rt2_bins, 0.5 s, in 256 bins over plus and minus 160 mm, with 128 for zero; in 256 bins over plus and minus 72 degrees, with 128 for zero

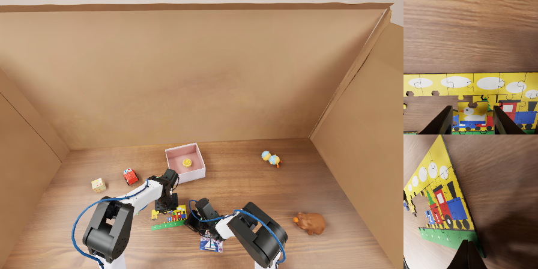R 259 32 14, 26 68 -68, -27 -63 -73, 2. L 317 109 37, 3 -4 -100, 12 -99 5, 33. Camera -47 -32 909, 70 -3 -72, -6 -100 -1

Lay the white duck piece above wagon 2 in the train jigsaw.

0 128 128 128 128 128 128 247 128 127 128 128 128 128 168
